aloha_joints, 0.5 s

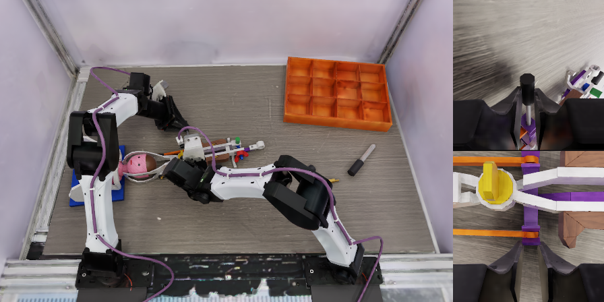R joints 64 123 79 -11 38 39, 291 97 24, 75 16 -65, 21 -98 1, 18. L joints -6 132 95 -29 40 -26, 463 140 30, 25 -67 -70, 10 -70 71, 13. Camera -162 -9 962, 49 1 -87, -1 -100 -2
[-0.098, 2.298, 1.650, -0.508, 0.701, -0.451, 0.15, 1.111, 2.139, 1.378, -0.187, 0.656, 0.675, 0.20]

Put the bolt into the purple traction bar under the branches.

[-0.118, 2.254, 1.546, -0.504, 0.716, -0.451, 0.00, 1.102, 2.133, 1.370, -0.173, 0.648, 0.670, 0.00]
